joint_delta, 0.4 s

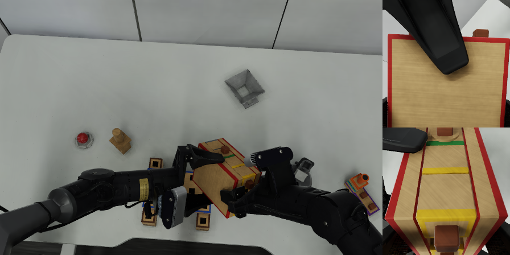R joints 31 68 -48 27 44 -5, 218 -91 224, 29 55 -78, 43 -80 -41, 63. L joints -37 90 -39 59 -44 20, 239 -38 214, 24 -93 -28, -59 9 -80, 95. Camera 28 -14 943, 40 4 -92, 9 -100 0

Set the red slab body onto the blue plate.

R498502499501500498459 L500502501493495505505
